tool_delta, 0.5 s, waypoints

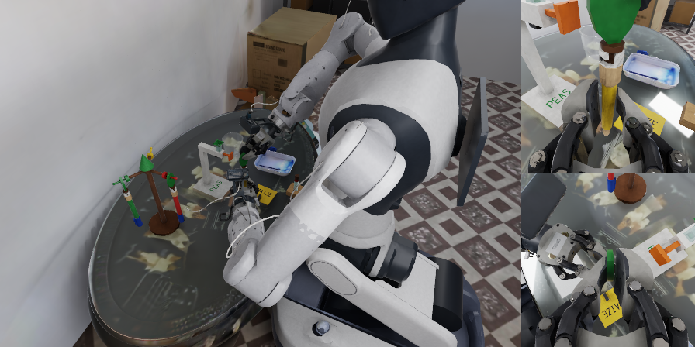R -55 714 828, -71 58 -41, -50 -1 87, 6. L -58 804 819, -7 4 100, 100 -5 7, 16. Camera 958, 0 69 72, 100 0 0

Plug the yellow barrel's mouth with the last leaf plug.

R499497500498500502494 L499503498502500499484
